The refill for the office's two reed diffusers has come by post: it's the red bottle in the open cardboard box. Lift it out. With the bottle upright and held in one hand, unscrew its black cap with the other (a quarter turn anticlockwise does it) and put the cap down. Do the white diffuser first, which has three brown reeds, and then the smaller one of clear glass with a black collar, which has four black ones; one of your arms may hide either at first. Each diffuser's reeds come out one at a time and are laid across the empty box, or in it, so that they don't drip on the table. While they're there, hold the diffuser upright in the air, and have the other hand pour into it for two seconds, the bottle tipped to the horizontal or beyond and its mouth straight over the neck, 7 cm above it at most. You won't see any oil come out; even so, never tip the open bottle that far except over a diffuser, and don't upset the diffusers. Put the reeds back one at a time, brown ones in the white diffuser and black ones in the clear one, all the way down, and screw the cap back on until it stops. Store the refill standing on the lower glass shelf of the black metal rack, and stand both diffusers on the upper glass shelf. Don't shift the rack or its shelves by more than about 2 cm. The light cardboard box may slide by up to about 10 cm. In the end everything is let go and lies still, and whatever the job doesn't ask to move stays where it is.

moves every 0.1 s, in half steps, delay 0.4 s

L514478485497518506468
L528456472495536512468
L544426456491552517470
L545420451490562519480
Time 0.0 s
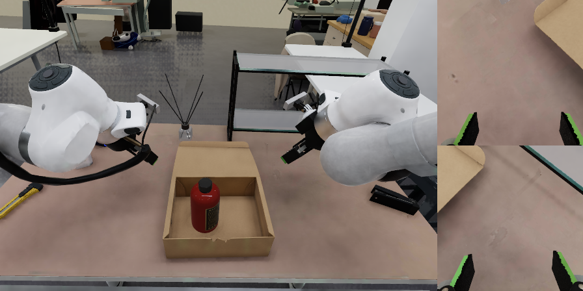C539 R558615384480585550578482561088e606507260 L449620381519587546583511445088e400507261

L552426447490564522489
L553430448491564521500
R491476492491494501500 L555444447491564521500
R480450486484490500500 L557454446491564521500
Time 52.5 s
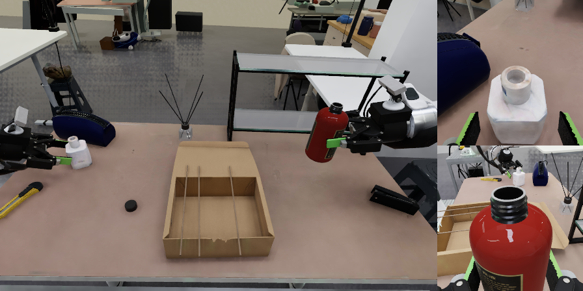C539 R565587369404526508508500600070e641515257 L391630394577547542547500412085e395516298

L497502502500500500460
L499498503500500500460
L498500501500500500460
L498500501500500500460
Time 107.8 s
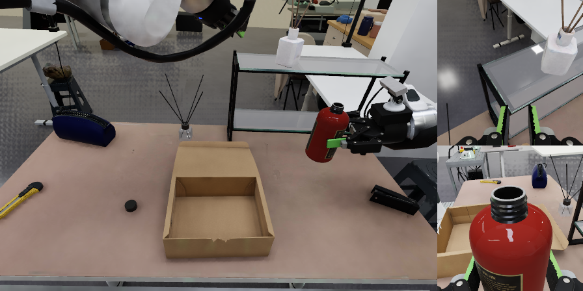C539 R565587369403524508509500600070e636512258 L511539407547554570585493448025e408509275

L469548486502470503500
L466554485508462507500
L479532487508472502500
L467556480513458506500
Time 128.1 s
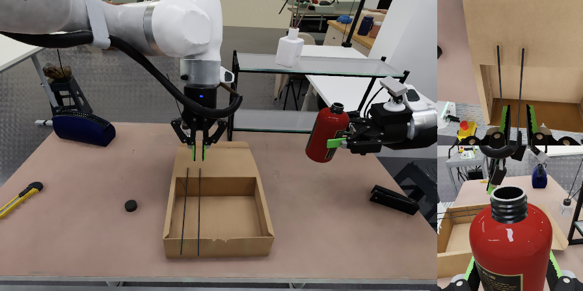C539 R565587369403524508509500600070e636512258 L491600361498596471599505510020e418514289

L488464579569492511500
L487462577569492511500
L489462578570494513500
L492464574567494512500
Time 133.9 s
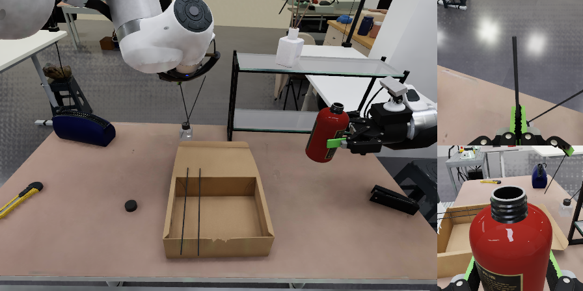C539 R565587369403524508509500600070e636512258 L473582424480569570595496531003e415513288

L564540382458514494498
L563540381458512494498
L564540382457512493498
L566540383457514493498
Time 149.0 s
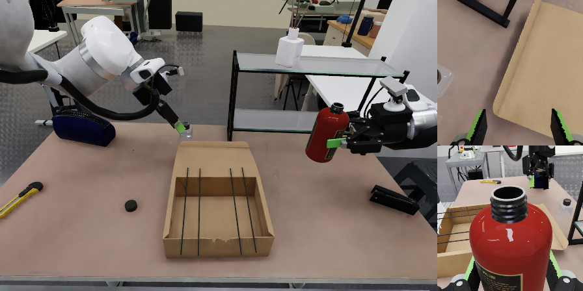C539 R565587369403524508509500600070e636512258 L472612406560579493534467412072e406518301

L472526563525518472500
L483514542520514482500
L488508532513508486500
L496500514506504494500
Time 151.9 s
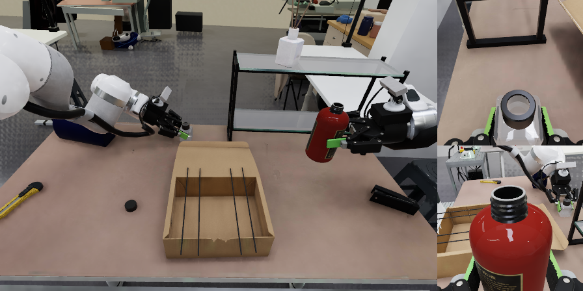C539 R565587369403524508509500600070e635512258 L477635432586550492491499400046e399546332

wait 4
R474488499495500499490 L500470500
R446476499488498500490 L500440500
R401458500481498499490 L499388498
R381452502476498498490 L498364492
R369446502475498496490 L495362468
R372446502474498499490 L496370449500498500490
R375448503474498499490 L494384425500494500490
R373450504474498499490 L491386413500494500490
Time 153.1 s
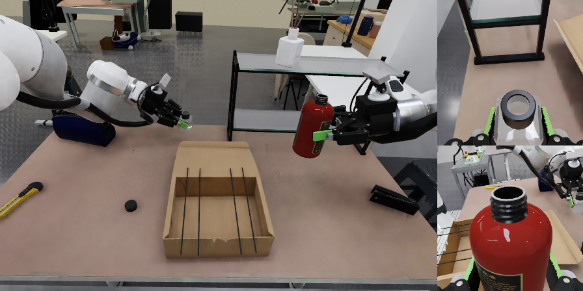C539 R552581368403524504507511599070e634512259 L477620432586550493492500400046e399540328

R371446505473498497490 L491398397500494500490
R371446505474498499490 L490402395499494498490
R373448504476498498490 L491410397499492498490
R373448504476500498490 L491412401498494501490
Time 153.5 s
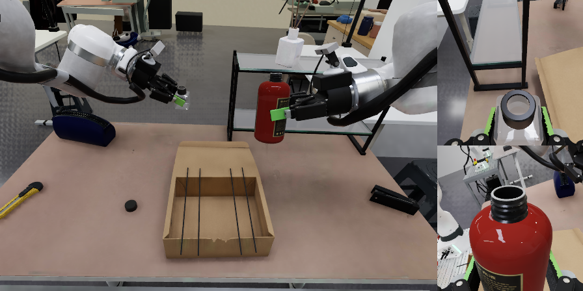C539 R525570367403526497505530595070e627509264 L476593422586550494493500400046e400525312

R377450504476498498490 L492428419498494501490
R381450506476498498490 L495440431
R402460506478498499490 L495464455
R418466506483500498490 L497474467
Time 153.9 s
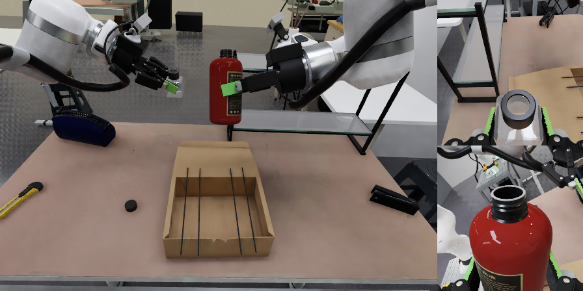C539 R498559366404525490504548588070e614508272 L474573401586550498498500400046e403512288

R446476503488500500490 L499490487
R464482505493500500490 L500498496
R483494503
R495498503
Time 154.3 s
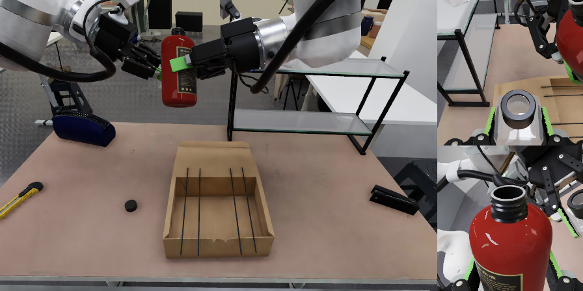C539 R475549366404525485503562579070e601508278 L473561389586551499500499400046e406508272

hold
hold
R496496505480504498490
R492490507458510494490
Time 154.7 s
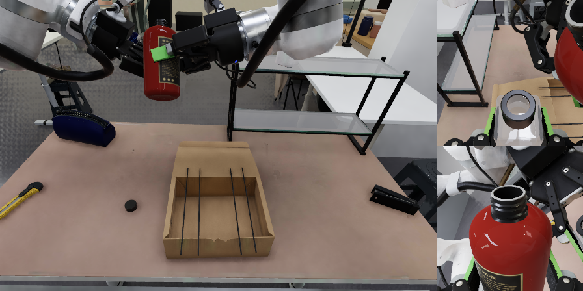C539 R469546366404524483503565576070e596509280 L473560388586550499500499400046e406508270

R488486511447512492490
R488486511441514490490
R487484505441514490490
R488482503441514490490
R488480500440514488490
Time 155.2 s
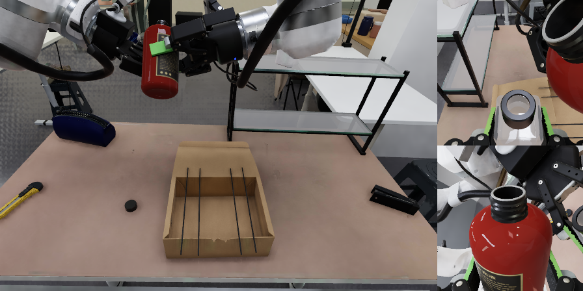C539 R468545367404523483509579560070e595509280 L473560388586550499500499400046e406508270

R489480502440514488490
R488480503443514489490
R487478505445514488490
R489482509458512492490
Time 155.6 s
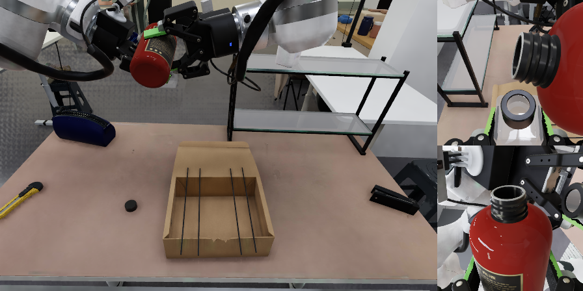C539 R466541367404522483519596518070e593510281 L473560388586550499500499400046e406508270

R491488508471508494490
R496498505486504496490
R498500504
hold
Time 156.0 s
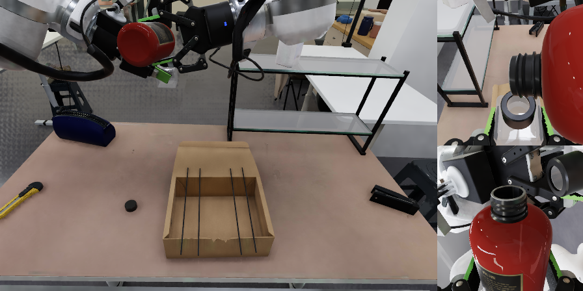C539 R464537367404522483526593476070e592510281 L473560388586550499500499400046e406508270

hold
hold
hold
hold
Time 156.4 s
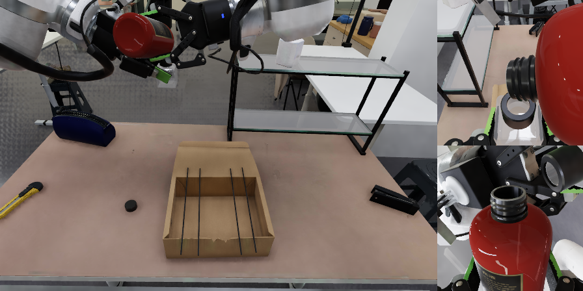C539 R463536368404523483527590466070e592510282 L473560388586550499500499400046e406508270

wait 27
R505510497521494504490
R508518493543488507490
R512526493557486511490
R513524495563486512490
R514520496563486512490
R512520500561484513490
R511518498561484513490
R511518496563484512490
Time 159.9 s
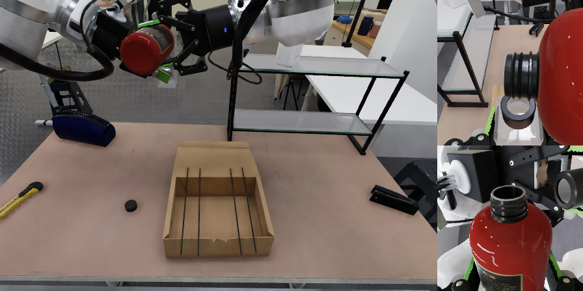C539 R464540368404524483524597500070e592510282 L473560388586550499500499400045e406508270

R519518493563486512490
R528520488563488512490
R567532492549494509490 L510486522500488500490
R596544495537498504490 L519472545500478500490
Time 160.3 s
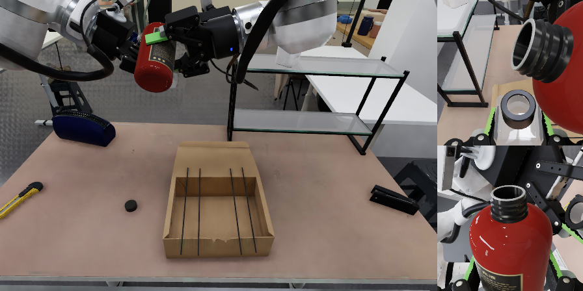C539 R467544368404523482513587547070e593510281 L473560388586550499500499400045e406508270

R621550497529500502490 L534448575501466502490
R623550496525502504490 L542438593500460500490
R622552494524502502490 L560438604500454500490
R623552493524502502490 L575448598500452500490
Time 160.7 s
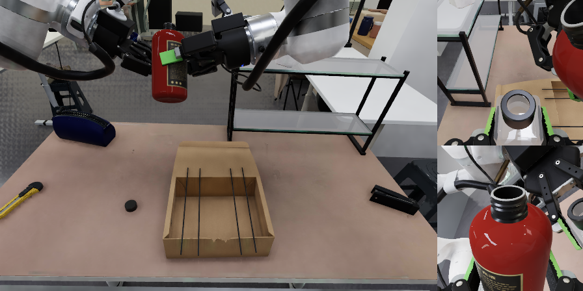C539 R475549367404524485503562578070e599508278 L474559391586550504505499400045e407508270

R623548496524502502490 L599468579499452503490
R622550494525502504490 L616480560498456501490
R622554494524502502490 L625504545498462501490
R622552494524502502490 L614510541501466502490
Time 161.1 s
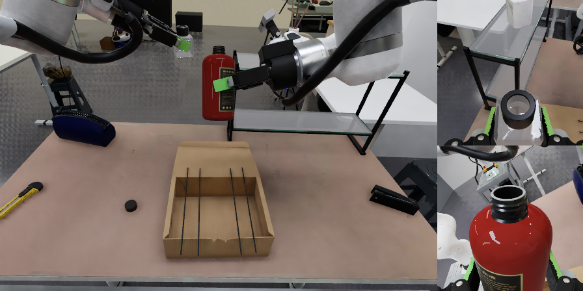C539 R501560368404525492504546589070e613507271 L483547409581550530535499406045e408509273

R570528494514500501490 L572508525501478502490
R568528493515500503490 L567512533501484502490
R583538496522500501490 L574520545498484501490
R624552498523504503490 L588530556500490500490
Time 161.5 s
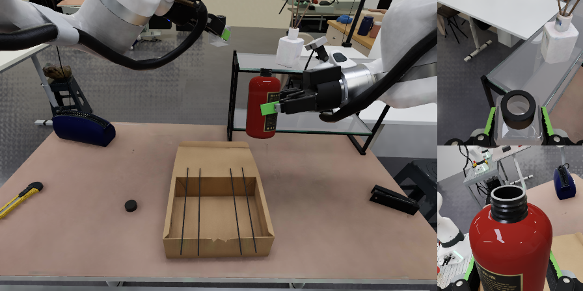C539 R526571369403525499506529596070e623508264 L507544420568551552562498421045e412511283

R620542491524502505490 L566534559
R582534494519500501490 L521530544
R562532496514498501490 L516532521
R544522496510498501490 L513536502
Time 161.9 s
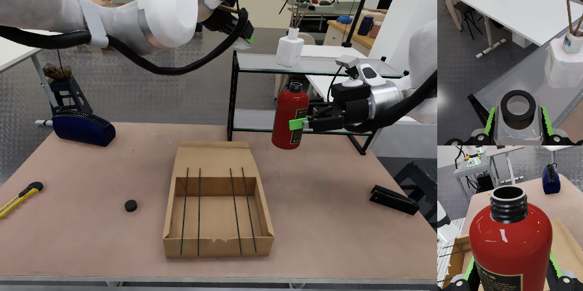C539 R545579369403525504508516598070e627509261 L523548426561551560570498429045e415516295

R535514496506500503490 L503530505
R512506497 L499522503
R501504495 L501514502
R495502496 L503508501
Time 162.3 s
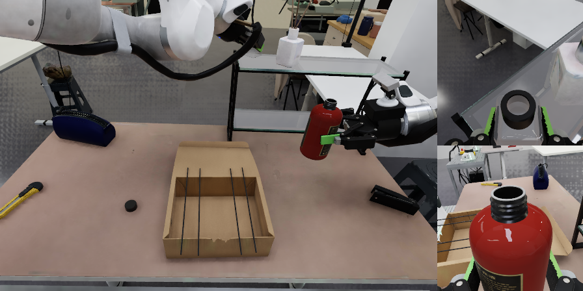C539 R563586369403524508509503600070e630510258 L529555433561552560571498429045e420522305

R496500498 L503504501
R496500498 L503504501
R496500498 L503504501
L503504501
